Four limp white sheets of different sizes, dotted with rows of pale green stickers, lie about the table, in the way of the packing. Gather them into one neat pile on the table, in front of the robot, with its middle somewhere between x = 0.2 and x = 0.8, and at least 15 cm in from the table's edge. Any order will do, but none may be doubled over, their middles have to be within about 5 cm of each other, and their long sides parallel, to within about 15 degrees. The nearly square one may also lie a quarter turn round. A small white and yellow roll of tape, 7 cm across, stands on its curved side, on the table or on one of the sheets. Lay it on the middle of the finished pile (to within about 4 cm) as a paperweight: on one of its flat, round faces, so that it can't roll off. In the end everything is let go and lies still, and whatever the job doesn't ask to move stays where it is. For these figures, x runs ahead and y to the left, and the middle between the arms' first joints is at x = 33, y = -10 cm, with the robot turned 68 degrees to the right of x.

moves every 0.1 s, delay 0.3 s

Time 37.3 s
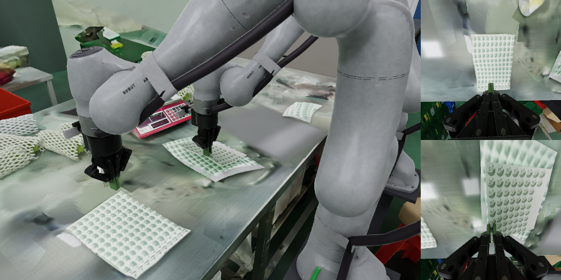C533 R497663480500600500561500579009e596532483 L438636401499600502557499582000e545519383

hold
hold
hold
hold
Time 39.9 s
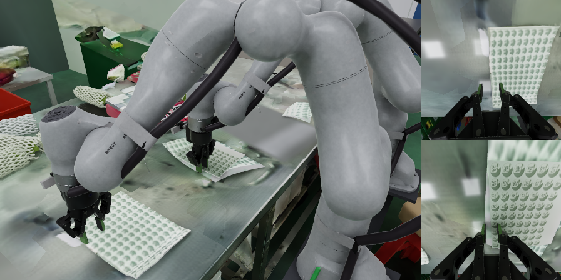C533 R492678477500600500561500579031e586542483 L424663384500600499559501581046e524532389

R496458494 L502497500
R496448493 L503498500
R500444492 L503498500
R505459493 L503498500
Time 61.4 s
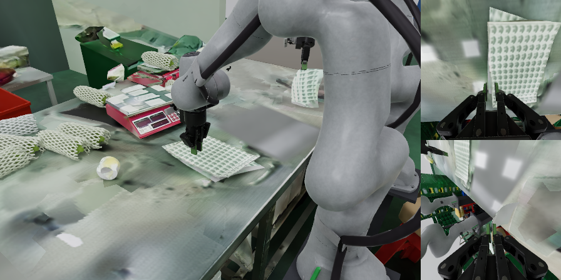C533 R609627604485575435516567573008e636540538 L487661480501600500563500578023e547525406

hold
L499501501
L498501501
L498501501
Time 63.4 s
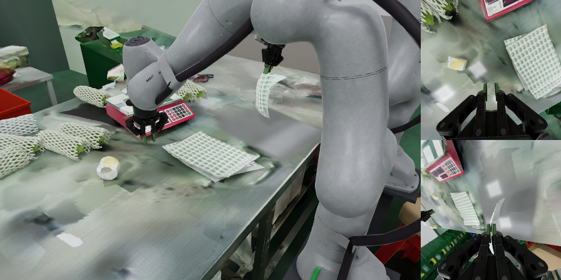C533 R558623579468590470576543548008e634518504 L446643469496598520594497534030e538526398

R437497451505531500493 L447508501515517502526
R437498451503524504493 L449512501517515502527
R436499450502519508493 L450516502519513501517
R437501448501517510493 L453526502522511501508
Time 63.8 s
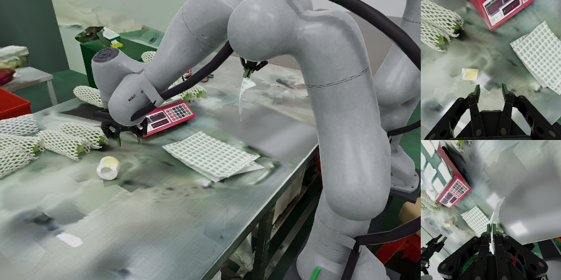C533 R533622562466594491592535517008e634515492 L430645467497594533599498514066e527532396

R436504445500516511493 L454534502525509500500
R435507443500516511493 L460535503523507500500
R434509442500515511493 L465532503521505499500
R436511443499515512493 L473519505515503499500
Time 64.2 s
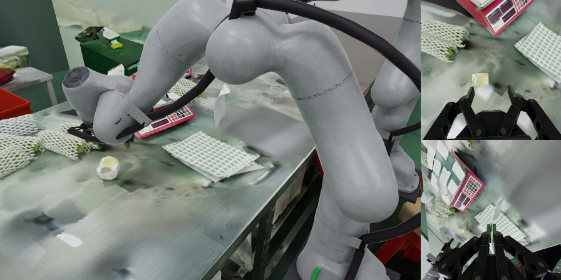C533 R513620543458591500591542501008e631515488 L419649465501587550600499500087e516540391

R439512447499515512493 L481507507510501500500
R456511466498511509493 L486498508507500500500
R477521477498508507493 L491493507505500500500
R494530485499506505493 L493493505504499499500
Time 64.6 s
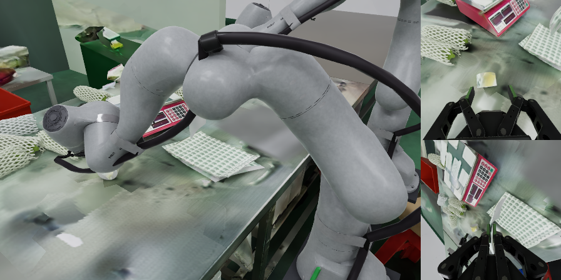C533 R494621522449586508585552489008e625517487 L411659464504578563600500494087e506551386

R517536486499504504493 L493496502504499499500
R537539482498503503493 L494499500503499499500
R553539479497502502493 L495501499
R562537478498502500493 L497503500
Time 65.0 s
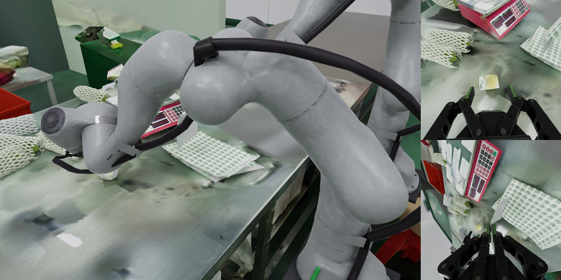C533 R487627511444582511580557484008e619519488 L410658466504576565600501493087e505553385

R564539478498501499493 L498503501
R563540479498502498493 L500502502
R555542483497503497493
R547545489497503496493
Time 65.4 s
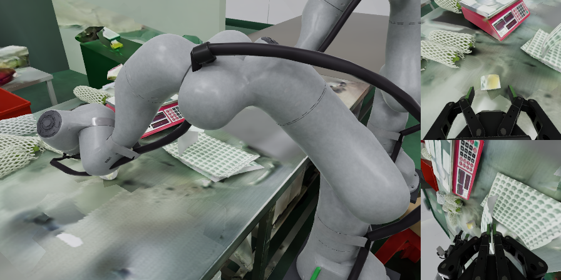C533 R499641503443582509580557484008e617520486 L409658465504574567600500494087e504554384

R534543496498503495493
R523543500499503495493
R513543502499504495493
R509543502499503495493
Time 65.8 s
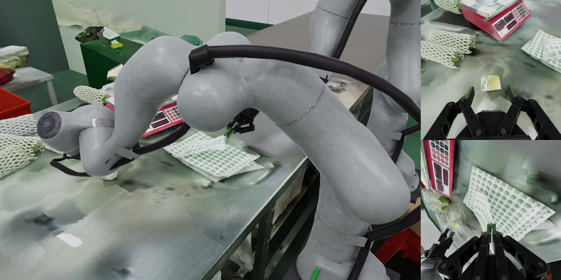C533 R516654495447585506583553483008e616520485 L408658466504574568600499494087e504554384

R504533505500503496514
R499521508501502498509
R502509508501502499517
R509502506501502499509
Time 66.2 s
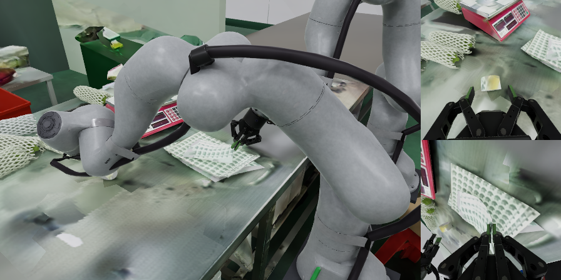C533 R522666493453588504586547481008e610523485 L408658466504574568600500494087e504554384

R515487505501502498506
R521475504501502498500
R519466504501502498500
R516459506501503499500
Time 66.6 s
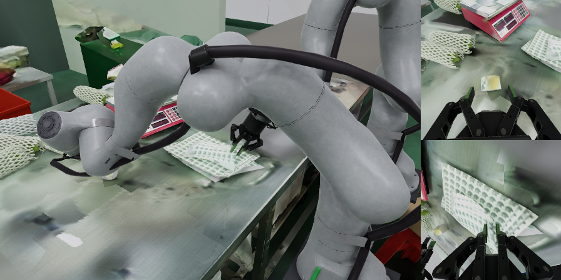C533 R523670492455589503587545481024e608524486 L408658466504574568600500494087e504554384

R514467507501503499500
R512478507501503500500
R511489506500503500500
R510497506500503499500
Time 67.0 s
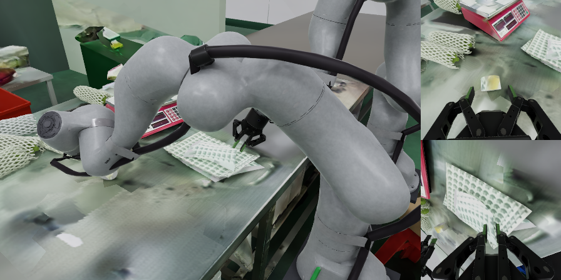C533 R525663492456590504588544482025e614521485 L409658466504574567600500494087e504554384

R508500506500503499500
R506499506500503499500
R504498506
R503497504
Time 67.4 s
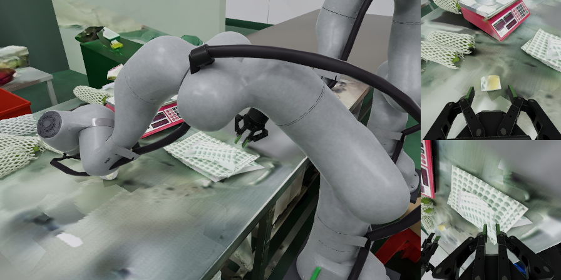C533 R527660492456590504588544482025e620518483 L408658466504574567600500494087e504554384

R502497503
R502497501
R501498500
hold
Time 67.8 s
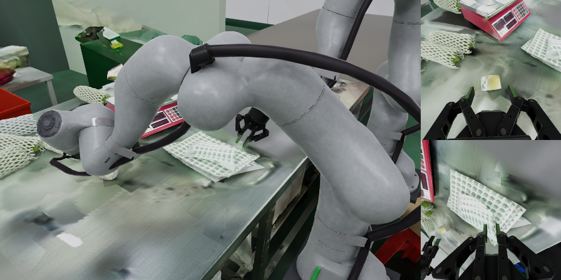C533 R527660493457590505588543479025e620518483 L408658466504574567600500494087e504554384

hold
hold
hold
hold
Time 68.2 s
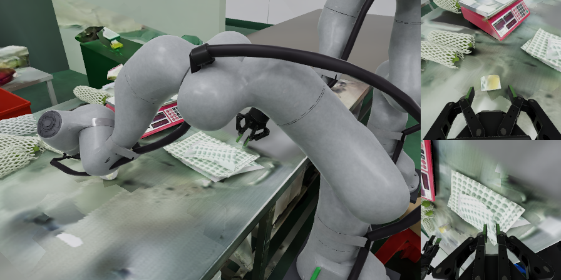C533 R528659493457590506588544480025e622518483 L409658466504574567600500494087e504554384

R500492516499503497500 L498514504500496500500
R501482531499506494500 L497528509500492500500
R501474549498511493500 L498535513501493499500
R500469559498514493500 L498537517502494499500
R502471560498514494500 L495536518503496498500
R505476561498515494500 L493535518504497499500
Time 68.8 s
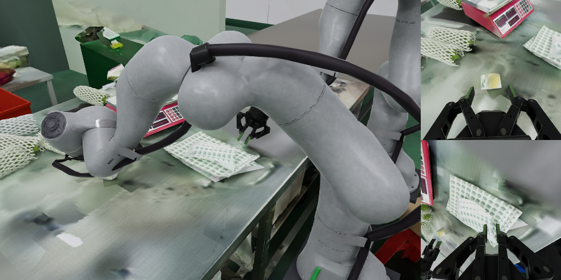C533 R530658498461592507589539476025e624517483 L409662466501576565600501497087e504554385

R509483564498516495500 L491531518504497499500
R512487566499516495500 L488528519505498499500
R515491566499516496500 L487520517505498500500
R517492566499516496500 L486513514505498500500
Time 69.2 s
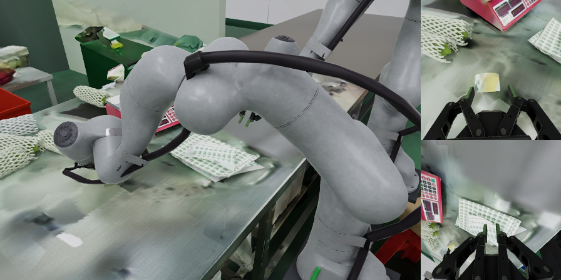C533 R532650516469595509587532463025e633515483 L411672468500577564600500499087e502558387

R521493566500516496500 L487507512505498500460
R524493566500516497500 L488504511505499500460
R527493565500517497500 L488503510505499500460
R530494563500517497500 L489503510505499500471
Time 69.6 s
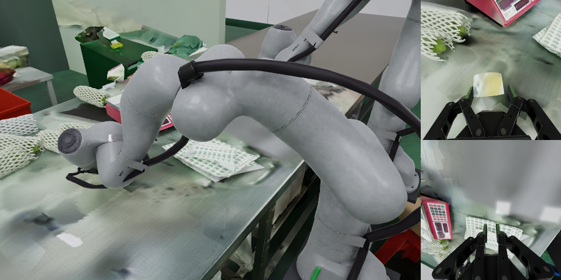C533 R538647535475596511581527448025e635514486 L411677470500577564600500500087e501562388

R533494562501517497500 L492488510504499500471
R536495561501517497500 L495474509502501500471
R538495558501517497500 L511454511494505501490
R539496556501516497500 L526435513486508501490
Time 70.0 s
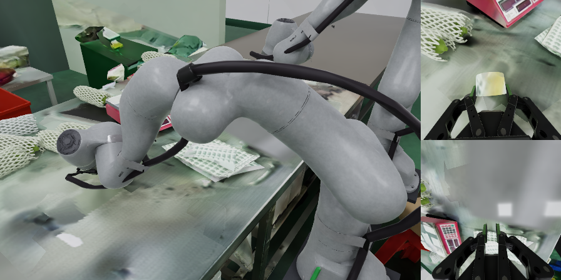C533 R547645552478597513573524436025e637514488 L410677470500576565600500501073e500563389

R532497547501514497500 L542433512478514503490
R525497539501511497500 L554437509474517505490
R514499527502508497500 L560455504474522509490
R506500518502505498500 L560472500475526511490
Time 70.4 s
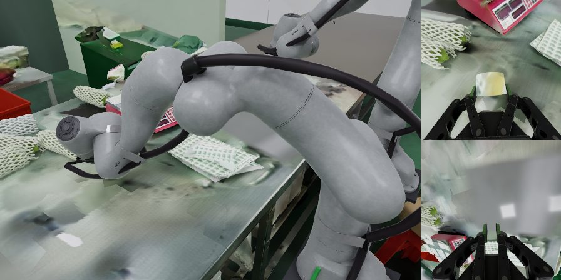C533 R559643567482597514562523425025e638514490 L412669475503579561600501495073e503559392

R501501513502503498500 L560486497475529512490
R500501512502503498500 L558493496476530513490
R500501512502503498500 L557494498476530513490
R500501512502503498500 L556492499477530514490
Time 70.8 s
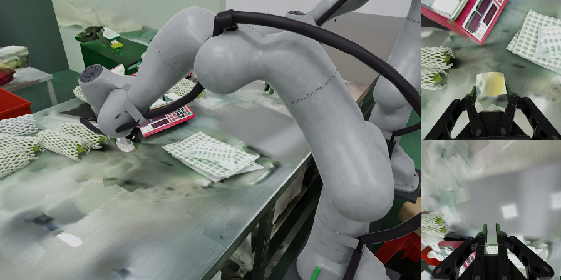C533 R564643573483597515558522421025e639514491 L428656482506592538595506469073e515545400

R500502511502502498500 L555490499477530514490
R500503509 L554489498477530514490
R499504506 L553490498479530517490
R498504503 L551491498482529520490
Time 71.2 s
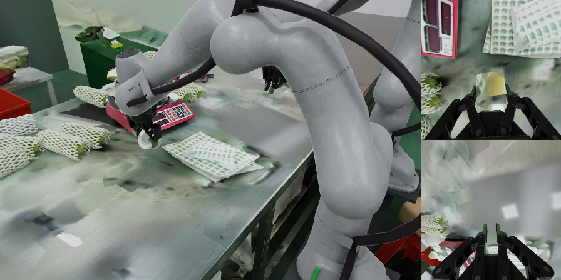C533 R564642574483597516557523421025e639515491 L444657487502599515578507438073e524540407

R498503501 L551493499487529524490
R499502500 L550494500491528527490
L551495499494529528490
L552495499495529527490
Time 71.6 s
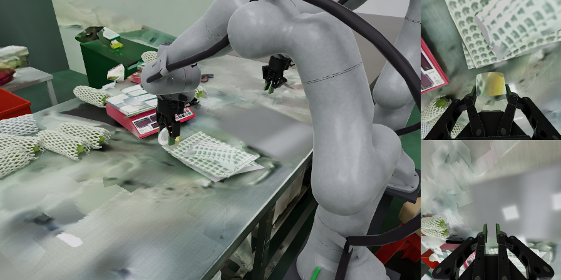C533 R564643576485597517556523420025e638515492 L460657491486599496552503415073e534535412

L552495500496529527490
L550495502496529527490
R500498499 L549495504496528526490
R500498499 L547495507497528526490
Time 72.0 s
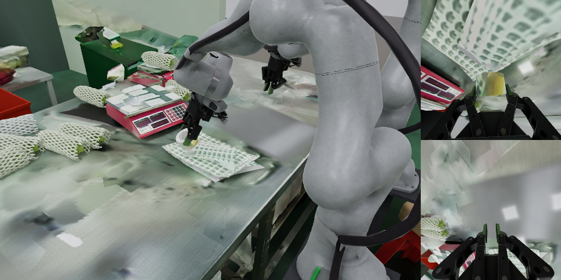C533 R564643576485597517556522420025e637515493 L475660495457590497521507403073e546531414

L537493505497523522490
L527491502498518519490
L512488499499511512490
R501499499 L501486497500505508490
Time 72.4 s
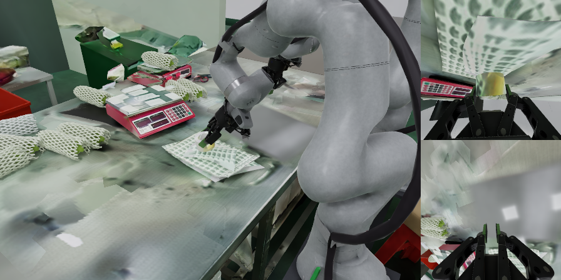C533 R564643576485597517556522420025e637515493 L492663499436576510489504401073e555529417

R501499499 L494485495501502505490
R501499498 L491485495501501504490
R501499498 L493486496502501503490
R501499498 L495486497502501503490
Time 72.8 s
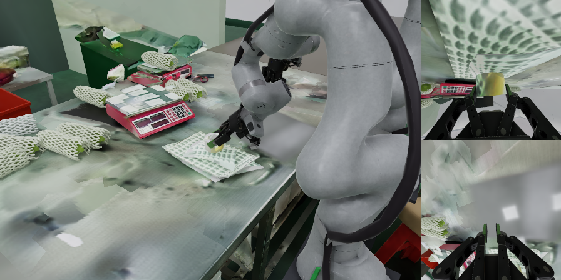C533 R564643576485597517556523420025e637515493 L498664501430569516477499403073e559529418

R501499498 L497487497
R501499498 L500490496
R501500498 L501494496
R501500498 L501498497
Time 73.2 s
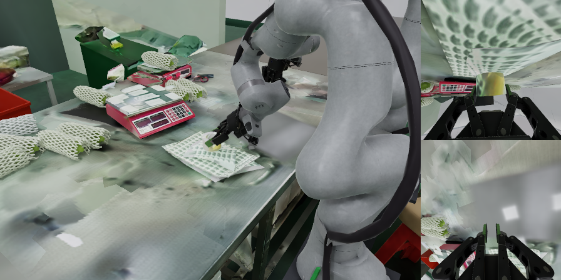C533 R564643576485597517556523420025e637515493 L496662500428568517477500403073e559528418

R501501498
L500502501
L500502502
L500502503
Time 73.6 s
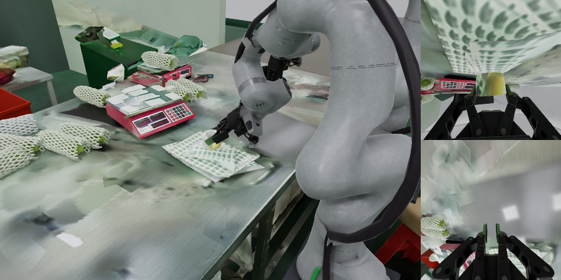C533 R564643576485597517556523421025e638515492 L497659499428567518476500403073e559527416

L500502503
L499502502
L499502502
L499502502
L499502502
L499514502
L499526502
L499531502
L499532503
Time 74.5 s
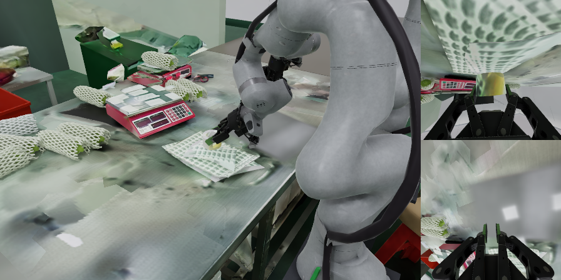C533 R564643576485597517556523420025e638515492 L497659499428567518476500403073e560527416

L498526506
L498520508
L498514508
L499513506
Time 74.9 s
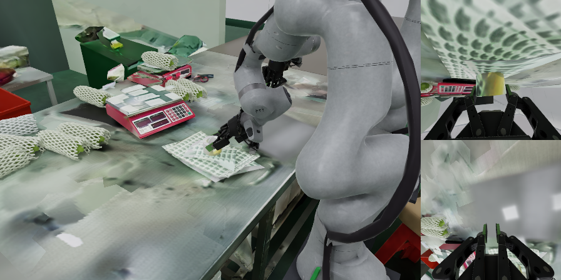C533 R564643576485597517556523420025e638515492 L497666498428567517477500403073e559529419

L500513505500500499515
L500513505500500499515
L500513505500500499515
L500513505500500499510
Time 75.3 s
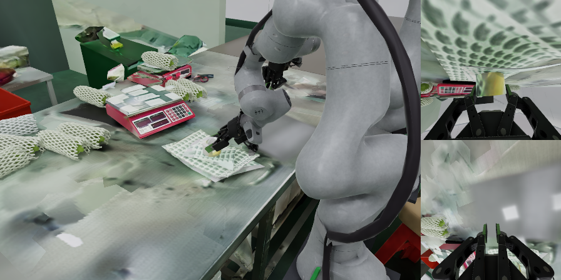C533 R564643576485597517556523421025e638515492 L497667498427566518477500403073e558530420

L500511504
L500507504
L501502502
L501498501
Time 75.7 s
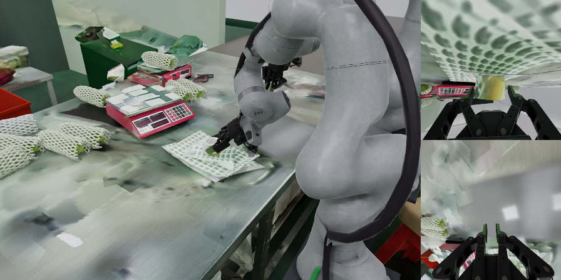C533 R564643576485597517556523421025e638515492 L496669499427566517477500403088e558532422

L502496500
L501496499
L501496498
L501496498
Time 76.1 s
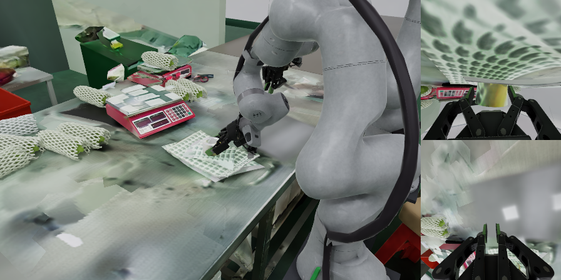C533 R564643576485597517556523421025e638515492 L496671500427566517477500403088e558533424

L501496498
L500496498
L500496498
L506485496
L512474494
L518463491
L522457488
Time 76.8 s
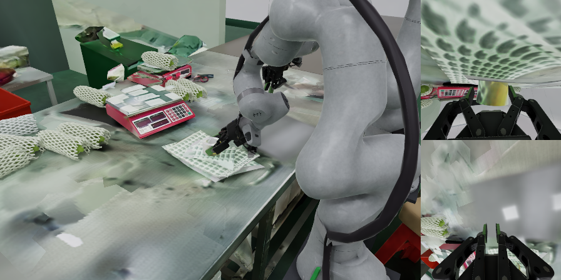C533 R564643576485597517556523421025e638515492 L496670500427566518477501403088e558532423

L524444485497500500500
L525434483496499500500
L523430482496499500500
L522430481496499501500
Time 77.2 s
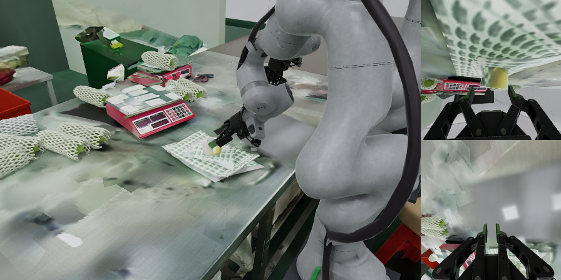C533 R564643576485597517556523421025e638515492 L500661502428566520476503403088e560528417

L518445481497499501500
L515461481496499501500
L511481484496499500500
L507495487495498499500
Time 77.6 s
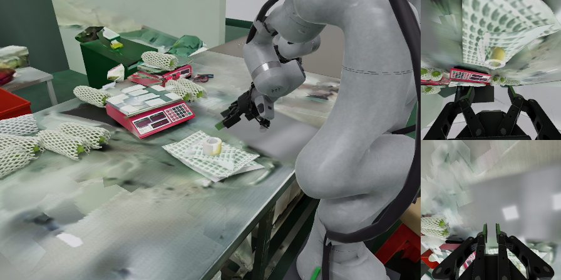C533 R564643576485597517556523421025e638515492 L506641501428566521476503403088e565519403

L504503489495498499500
L503505491495498499500
L503505493495499500500
L503504493495499500500
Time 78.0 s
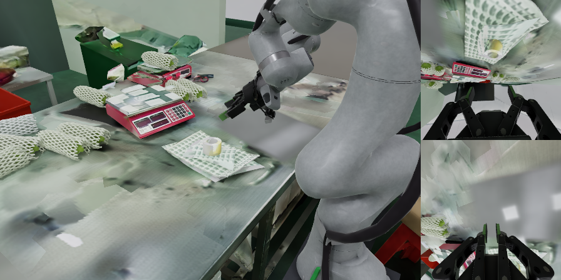C533 R564643576485597517556523421025e638515492 L508632498428566521475504403088e568516394

L503503495496499500500
L502502498
hold
hold
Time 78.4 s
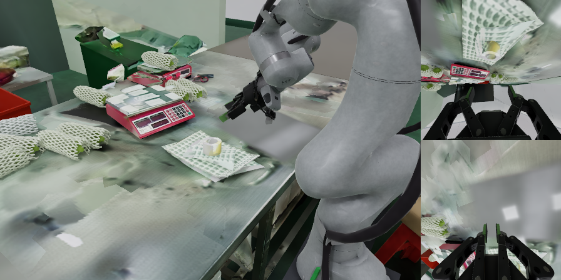C533 R564643576485597517556523421025e638515492 L509633497428566519476501403088e568516394

hold
hold
hold
hold
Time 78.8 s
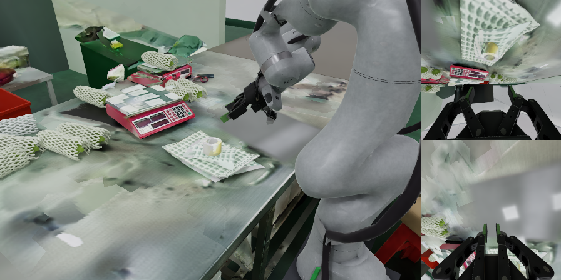C533 R564643576485597517556523421025e638515492 L509633496428567517477500403088e568516394

hold
hold
hold
hold
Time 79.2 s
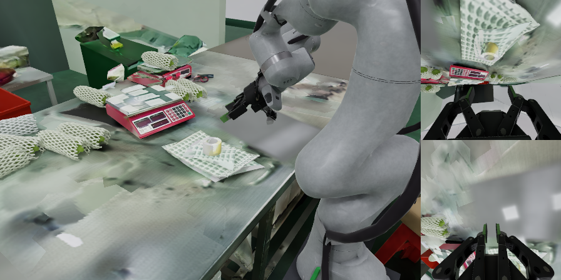C533 R564643576485597517556523421025e638515492 L509633496428567517477500403088e568516394

hold
hold
hold
hold
